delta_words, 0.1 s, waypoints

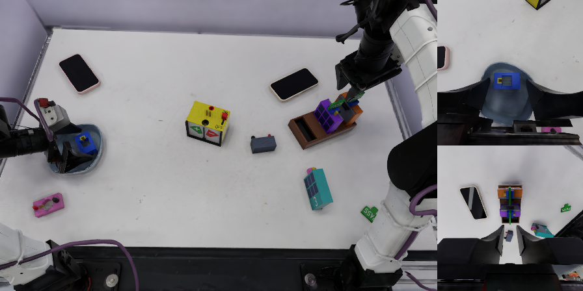R 322 521 405, 31 94 14, 39 0 -92, 32. L -333 655 325, 74 51 45, 51 2 -86, 90. Camera 698, 3 90 44, 100 -3 0

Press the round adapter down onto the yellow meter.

R right 0 tipaway 0 open 1 L left 11 up 30 near 19 tipaway 0
